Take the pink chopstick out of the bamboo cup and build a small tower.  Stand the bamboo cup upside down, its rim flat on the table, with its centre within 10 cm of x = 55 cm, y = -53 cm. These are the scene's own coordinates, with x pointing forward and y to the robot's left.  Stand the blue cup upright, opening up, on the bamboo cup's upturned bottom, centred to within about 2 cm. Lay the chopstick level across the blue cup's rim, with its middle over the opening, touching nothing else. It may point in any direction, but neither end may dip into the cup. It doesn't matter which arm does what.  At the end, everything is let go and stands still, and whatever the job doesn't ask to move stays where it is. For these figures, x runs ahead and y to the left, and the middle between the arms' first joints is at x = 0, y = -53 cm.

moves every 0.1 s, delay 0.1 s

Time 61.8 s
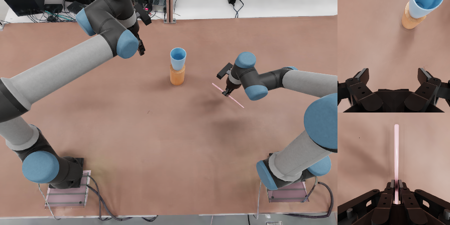C568 R580747376500600500569500572005 L460684401508600505556500417085

L421503471499490501500
L444504478499493500500
L465504486499496500500
L482504492
L491503496
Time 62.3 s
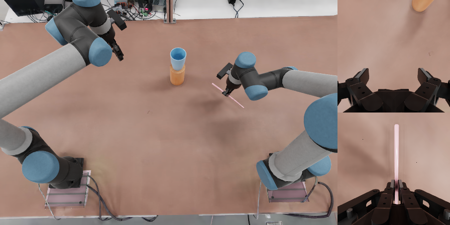C568 R580747376500600500569500572005 L442684394507600505562500422085

L496503498
L498503498
L499502499
L500502499
hold
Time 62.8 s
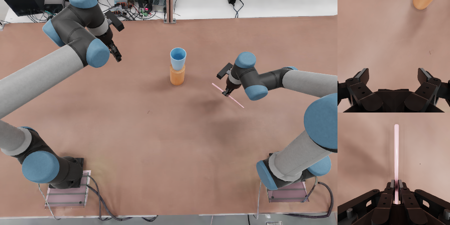C568 R580747376500600500569500572005 L440685394507600505562500422085

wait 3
R498498503
R491491511500503500494
R479480523500506500494
R465466537500510500494
R450452548500514500494
R437438555500517500494
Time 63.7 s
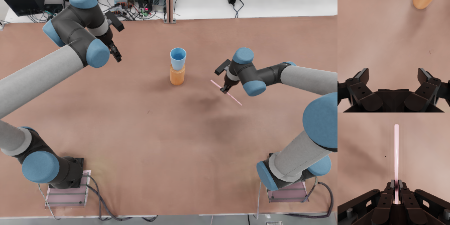C568 R575742382500600499573501568005 L440685393507600505562499422085

R425425556501520500494
R417415553501522500494
R433431539501517500494
R431427533500518500494
R430423526500518500494
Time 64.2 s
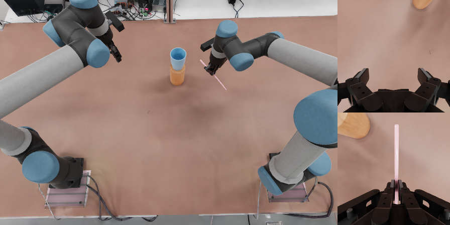C568 R553721397500600500585500552005 L441685393507600505562499422085

R427417520500520500494
R427415513500520500494
R433420506500518500494
R444432501500515500494
R458449498500511500494
